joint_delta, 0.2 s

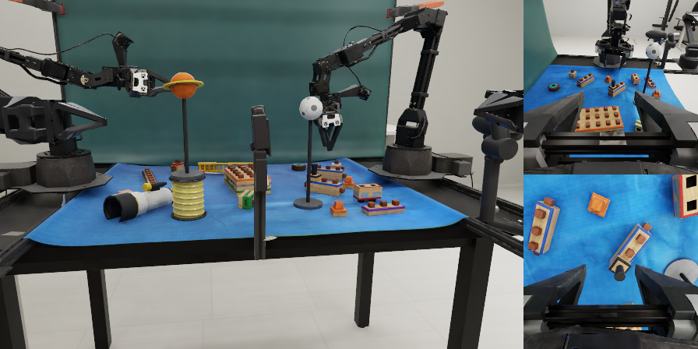R joints 5 -9 35 -2 73 -166, -14 -222 132, 4 -15 -99, -99 14 -6, 55. L joints 0 -53 71 -2 -15 -1, -1 185 287, 0 -100 -5, -100 -1 5, 56. Camera -979 107 274, 96 -14 -22, -15 -99 0

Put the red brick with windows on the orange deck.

R568495535524497500501
